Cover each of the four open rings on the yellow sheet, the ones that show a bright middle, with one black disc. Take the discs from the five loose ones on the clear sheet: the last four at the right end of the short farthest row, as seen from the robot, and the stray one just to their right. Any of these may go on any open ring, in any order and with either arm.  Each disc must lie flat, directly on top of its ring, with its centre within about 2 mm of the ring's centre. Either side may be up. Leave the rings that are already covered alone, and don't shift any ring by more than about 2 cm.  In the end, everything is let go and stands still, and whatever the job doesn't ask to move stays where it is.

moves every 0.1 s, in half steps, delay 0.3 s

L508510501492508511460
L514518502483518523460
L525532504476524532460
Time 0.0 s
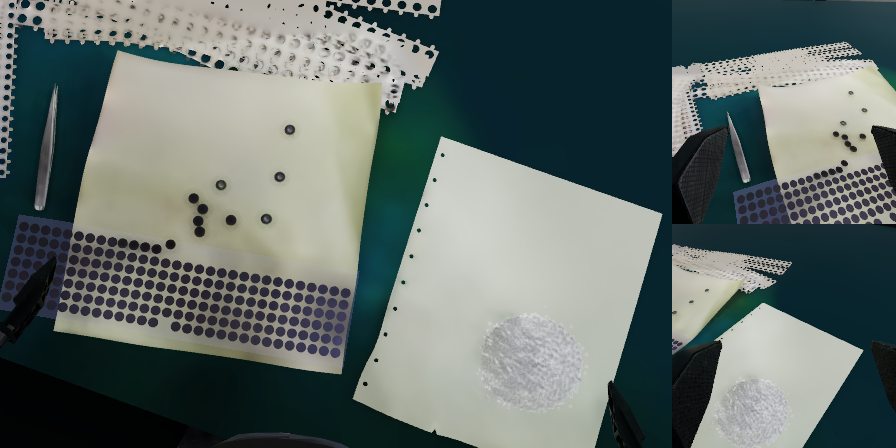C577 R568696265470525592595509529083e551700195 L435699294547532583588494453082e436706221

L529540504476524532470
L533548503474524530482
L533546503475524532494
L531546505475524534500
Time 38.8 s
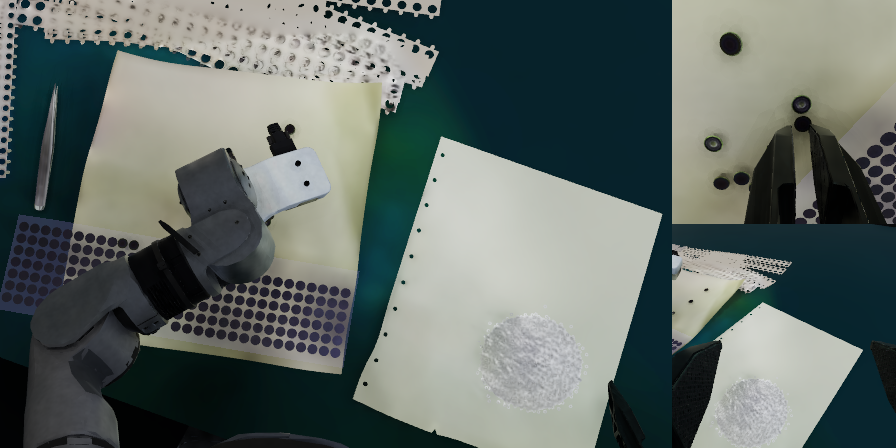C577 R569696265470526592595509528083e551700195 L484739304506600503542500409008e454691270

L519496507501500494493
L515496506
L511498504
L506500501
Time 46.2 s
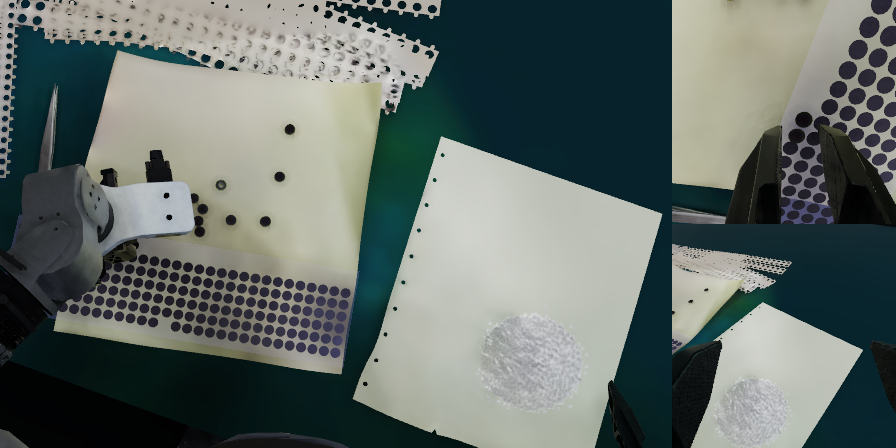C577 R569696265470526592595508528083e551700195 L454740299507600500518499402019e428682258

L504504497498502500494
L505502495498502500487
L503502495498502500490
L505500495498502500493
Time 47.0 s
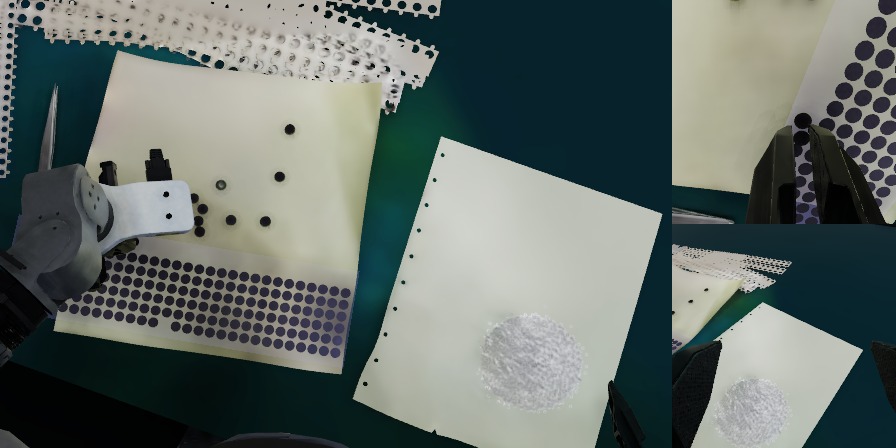C577 R569696265470526592595508528083e551700195 L454740300507600501517500402008e428682258

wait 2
L500490502
L500484502
L519476517504486497493
L535474533504472497493
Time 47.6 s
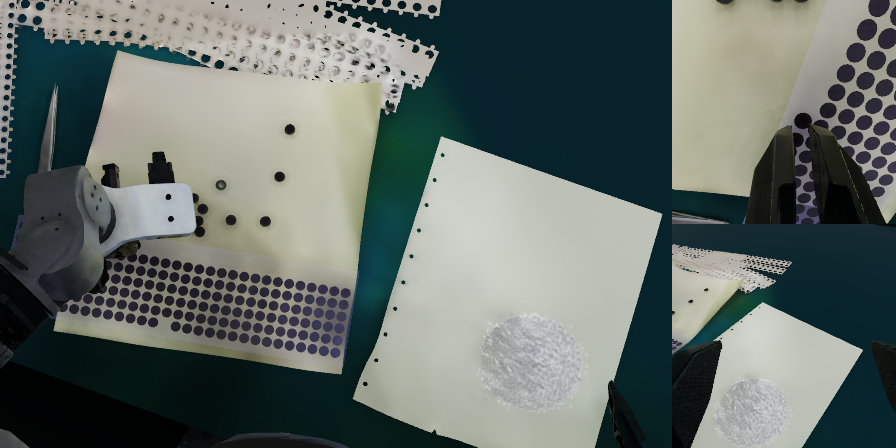C577 R569696265470526592595508528083e551700195 L455740299507600499517498401008e429682259

L555478544503466495493
L556486546502466498493
L545494542500470502493
L523498531501478504493
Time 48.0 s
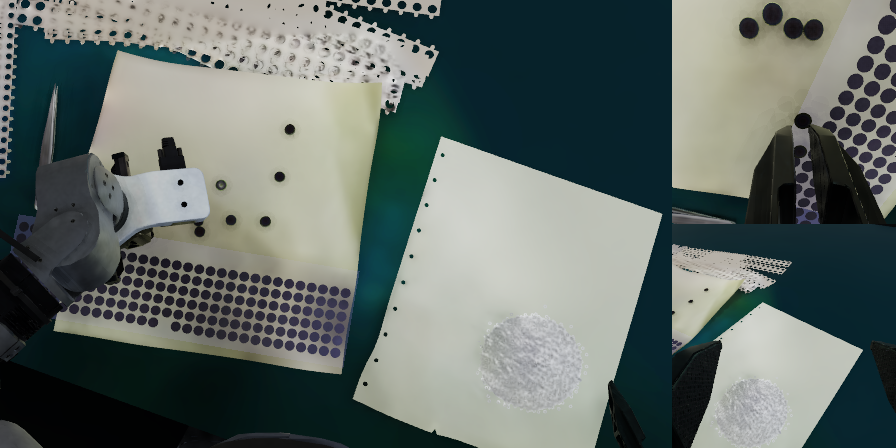C577 R569696265470526592595508528083e551700195 L460736302509600501524499403008e432682262

L516502526501482504493
L518506524502484502493
L524504527504488499493
L516502526504488501493
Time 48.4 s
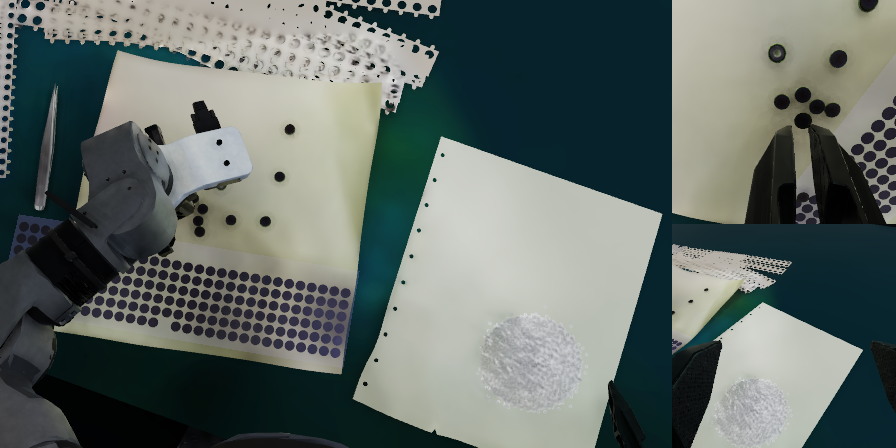C577 R569696265470526592595508528083e551700195 L468735308510599502538498408008e441683268

L514498524504490501493
L511498521504492501493
L509498519504492501493
L511496521504492499493
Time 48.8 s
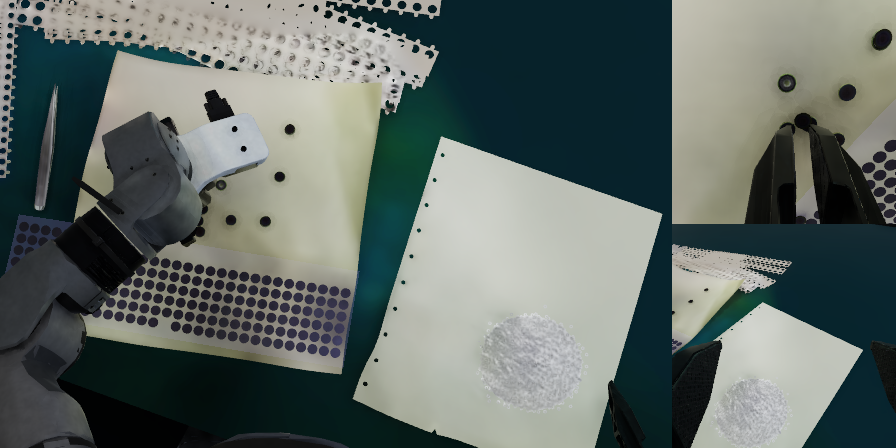C577 R569696265470526592596508528083e551700195 L472737311510599502544497410008e446684270

L513496520504494499493
L511496517504494499493
L506496513
L502494512
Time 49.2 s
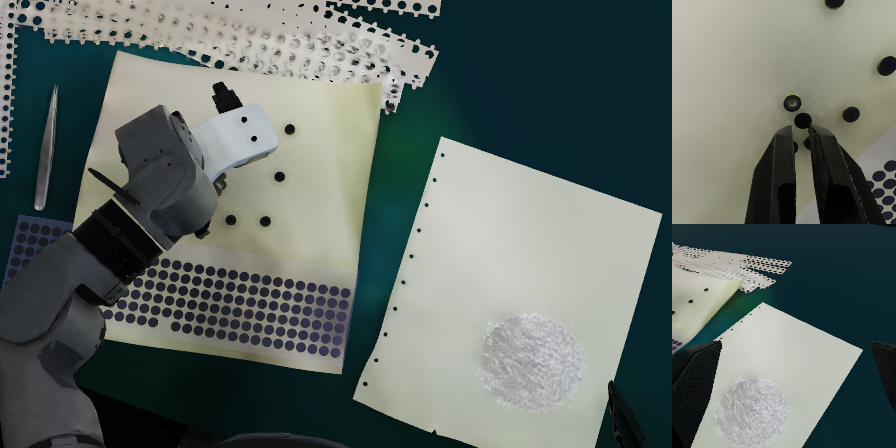C577 R569696265470526592596508528083e551700195 L474738312510599502548497412008e449685272

L500492510
L501492510
L501492508
L501492508
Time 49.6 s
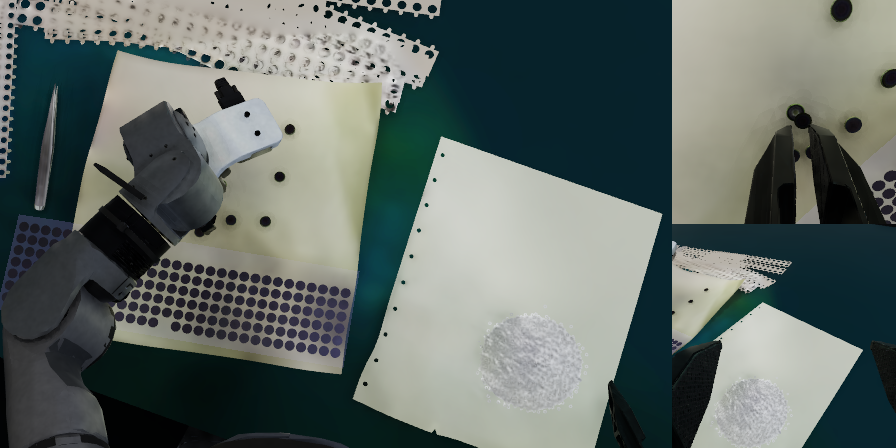C577 R569696265470526592596508528083e551700195 L475738313510599502550497413008e451685272

L501496506
L501496506
hold
hold
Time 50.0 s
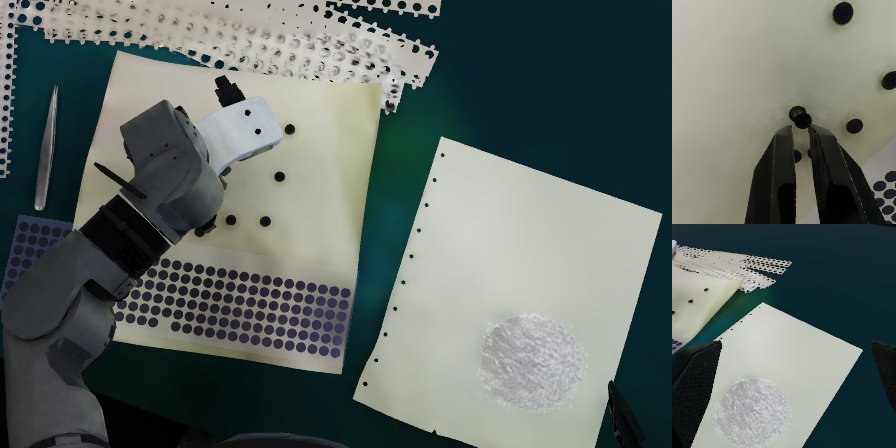C577 R569696265470526592596508528083e551700195 L475737314510599503550498413008e451685272

hold
hold
L500506498
L498512498
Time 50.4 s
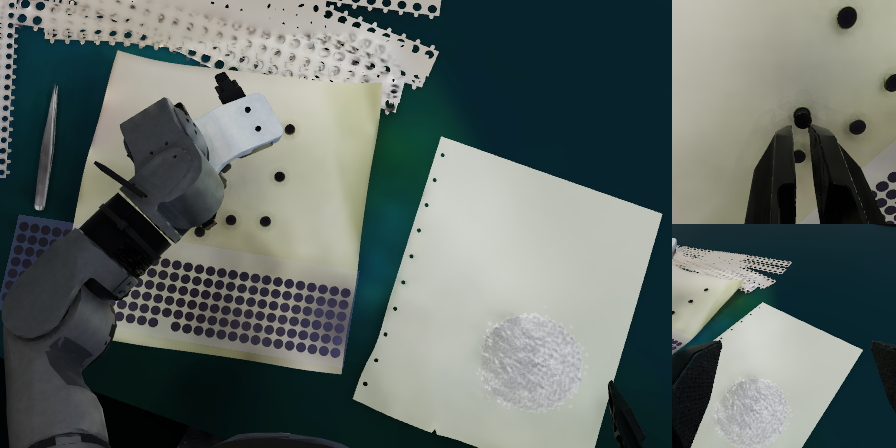C577 R569696265470526592596508528083e551700195 L475737315510599504550499413008e451684272

L498512498
L497512496
L497508496
L499508496
L497506496
L497506496
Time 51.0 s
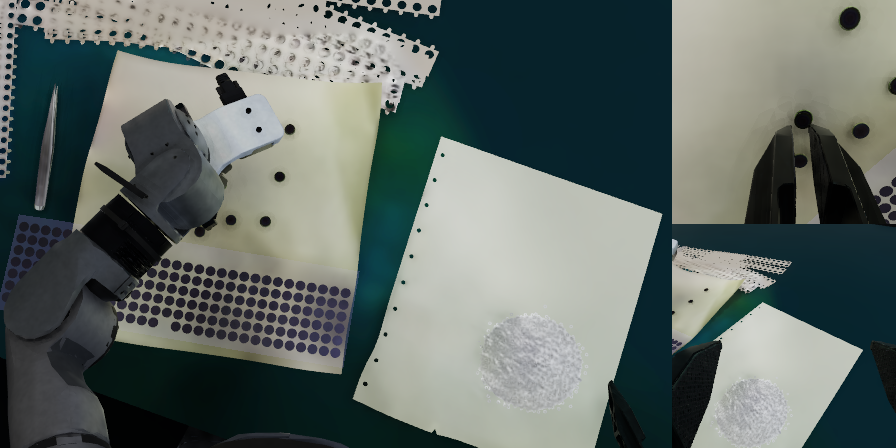C577 R569696265470526592596508528083e551700195 L475738315510599505550499413008e451685272

L497506496
L497506496
L498504498
hold
hold
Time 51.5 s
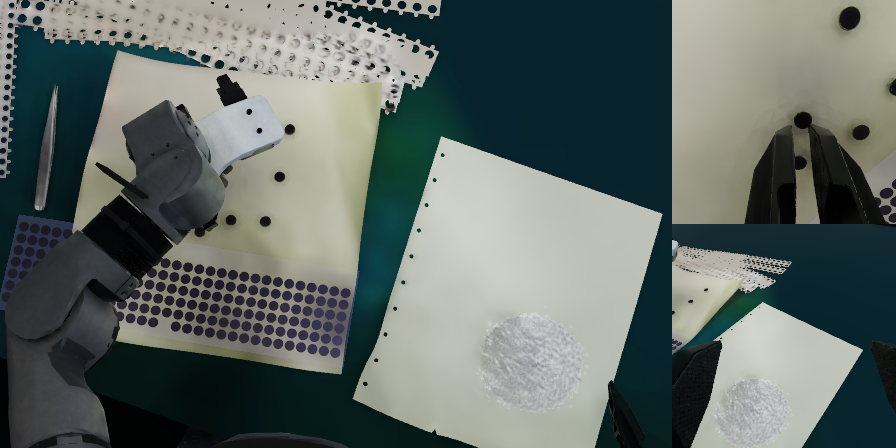C577 R569696265470526592596508528083e551700195 L475738315510599505550499413008e451685272

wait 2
L500500498500500500514
L500500498500500500508
L500500500500500500505
hold
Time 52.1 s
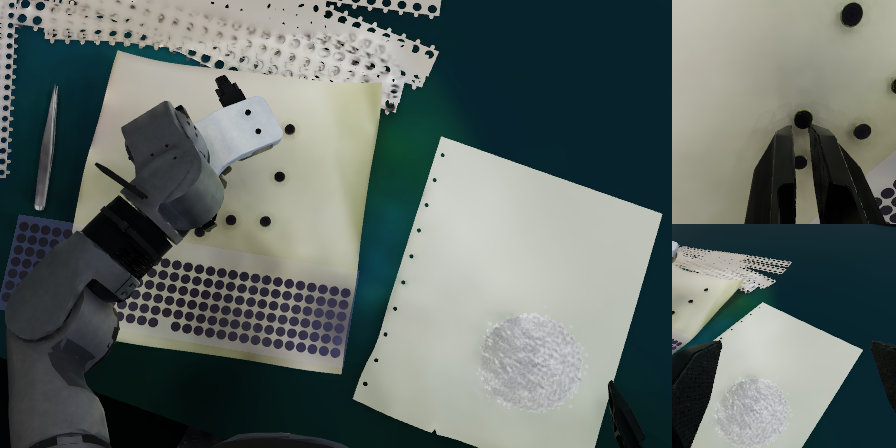C577 R569696265470526592596508528083e551700195 L475739315510599504550499413009e451685272

hold
hold
hold
hold
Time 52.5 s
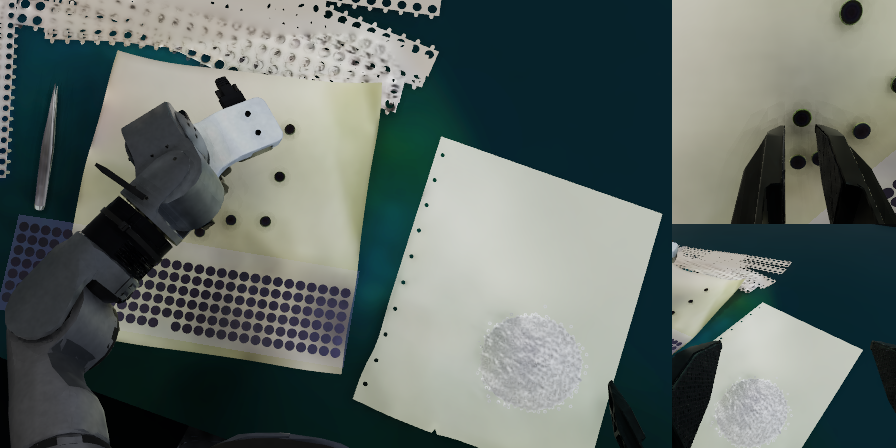C577 R569696265470526592596508528083e551700195 L475739314510599504550499413016e451685272

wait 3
L500490500
L500482500
L484470488508498487525
L464464475516496475524
L454454464521496466515
L464446463523498466500
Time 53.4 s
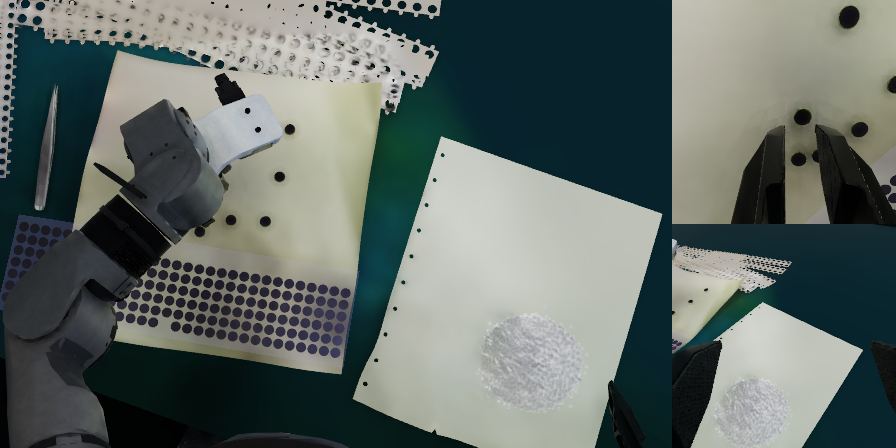C577 R569696265470526592596508528083e551700195 L474737314511599505550499413021e449685271

L465444467522498468500
L459446468522498468500
L457446470522498470500
L460450474520498473500
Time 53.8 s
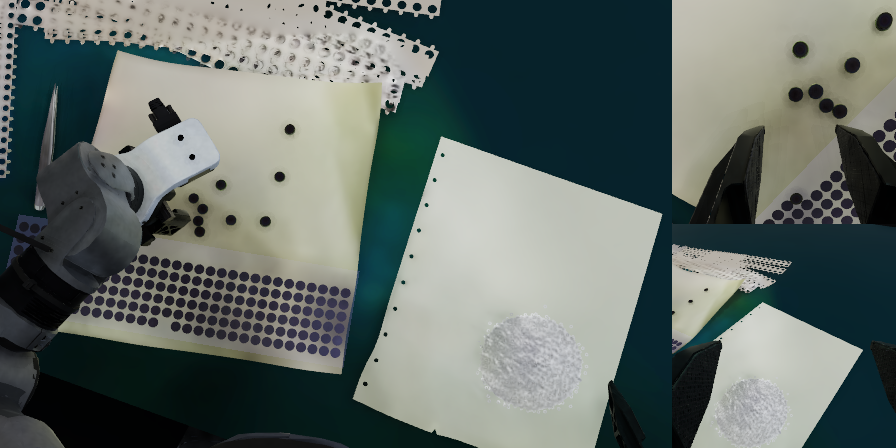C577 R569696265470526592596508528083e551700195 L465732308525596515553499416040e434687261

L476458485517500479500
L476466487514500484500
L476474485512498486500
L473478482508498487500
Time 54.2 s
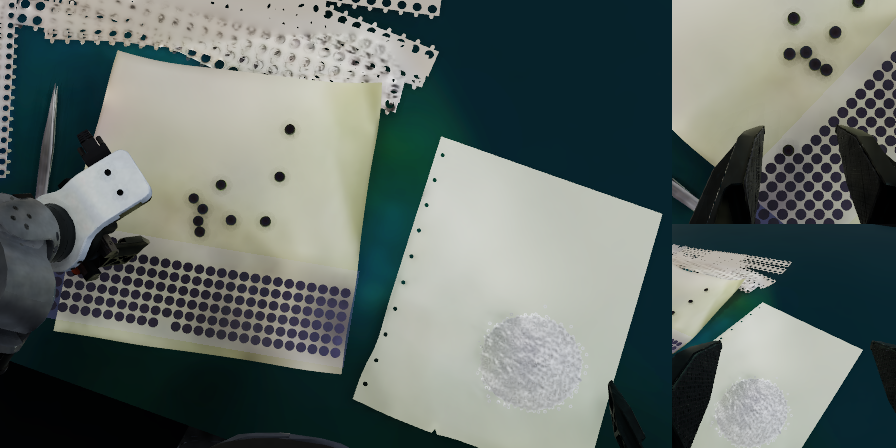C577 R569696265470526592596508528083e551700195 L457725302539589524555499417040e425688247

L478478487508500489500
L482484489507500491500
L482488489505498493500
L484490488503498493500
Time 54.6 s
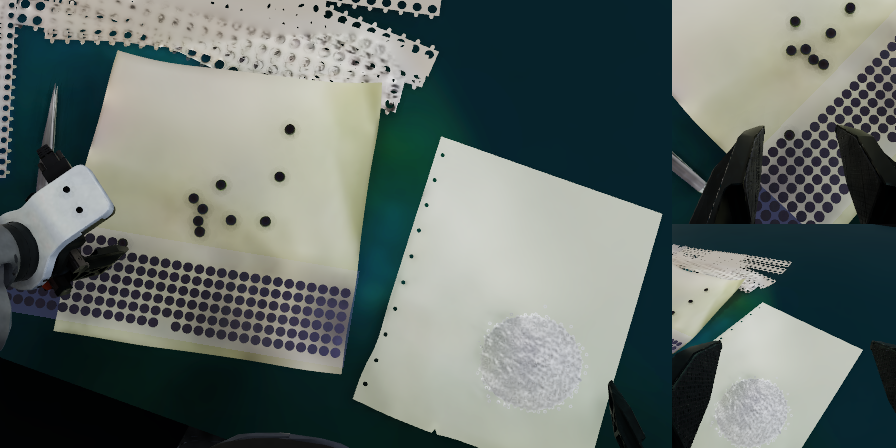C577 R569696265470526592596508528083e551700195 L453721300546584530556499417040e422689240

L486492486503498493500
L486494486503500493500
L488496488501500494500
L495496493
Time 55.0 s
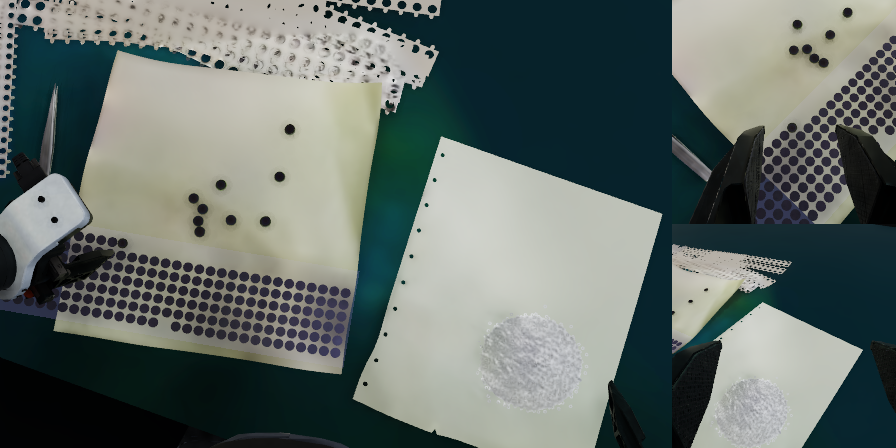C577 R569696265470526592596508528083e551700195 L450719298549581533557500418040e421689236

L497500492
L499504492
L497504492
L497506492
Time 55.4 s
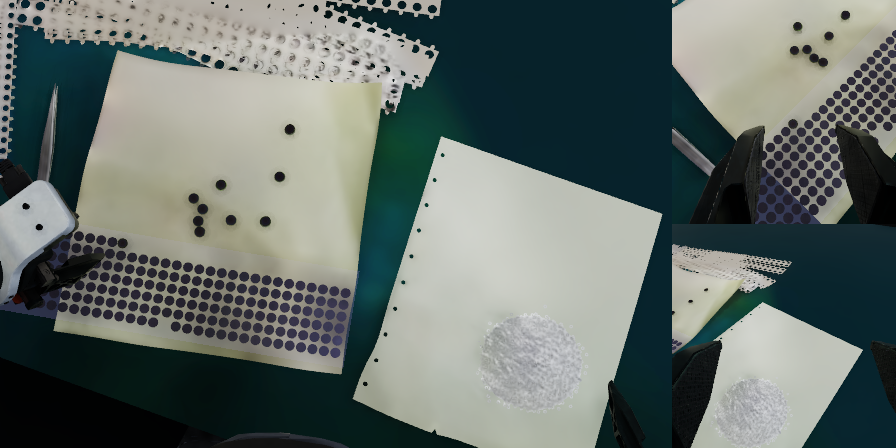C577 R569696265470526592596508528083e551700195 L449717298551579535557500418040e421689234

L499504494
hold
hold
hold
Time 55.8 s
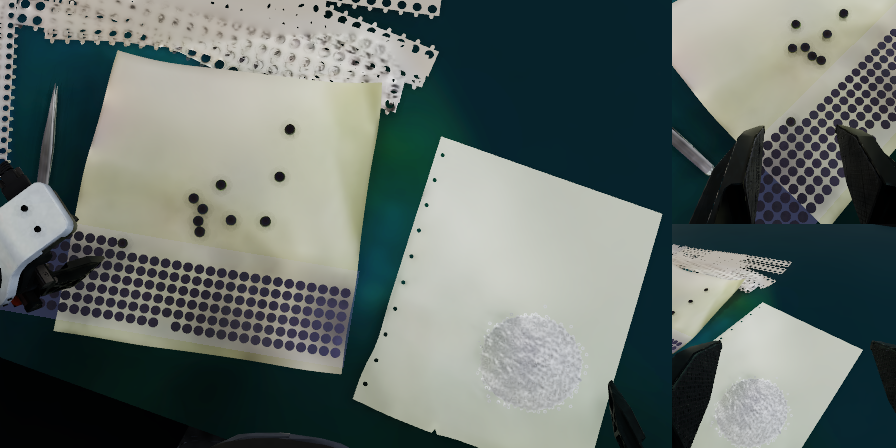C577 R569696265470526592596508528083e551700195 L449718297551579534557499418040e421689234

hold
hold
hold
hold
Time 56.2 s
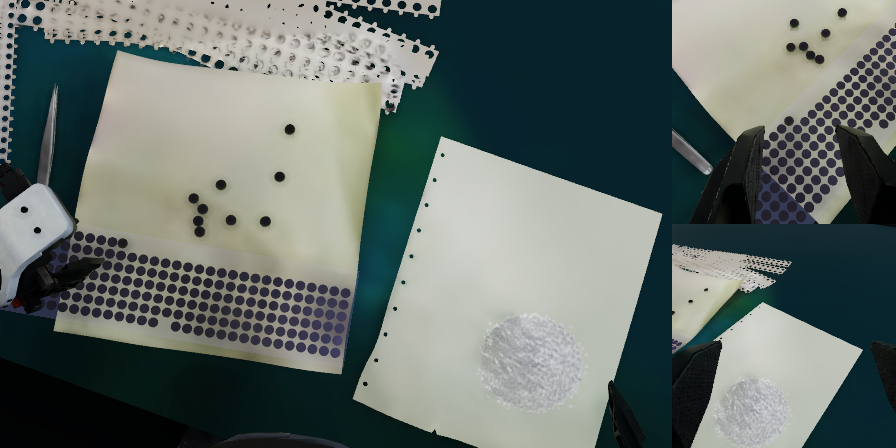C577 R569696265470526592596508528083e551700195 L449718297551579534557499418040e421689234

hold
hold
hold
hold
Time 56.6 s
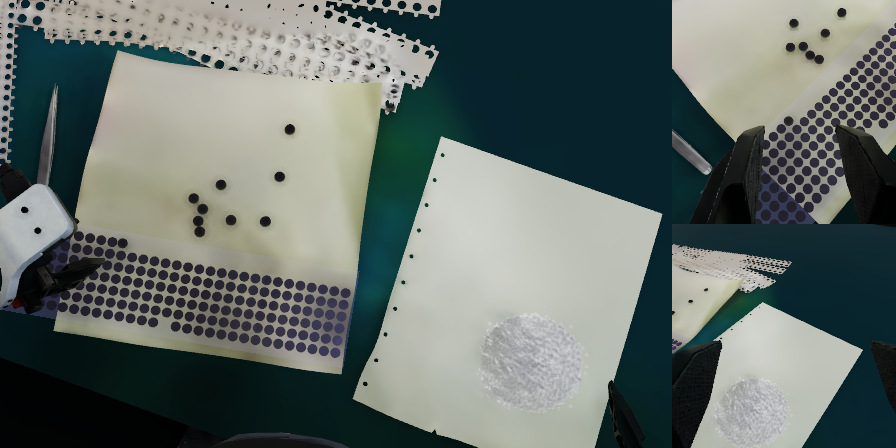C577 R569696265470526592596508528083e551700195 L449718297551579534557499418040e421689234

hold
hold
hold
hold
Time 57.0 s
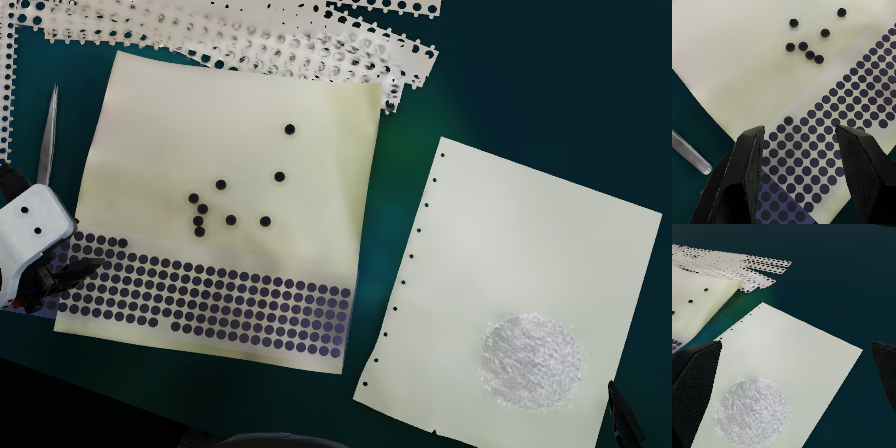C577 R569696265470526592596508528083e551700195 L449718297551579534557499418040e421689234

done
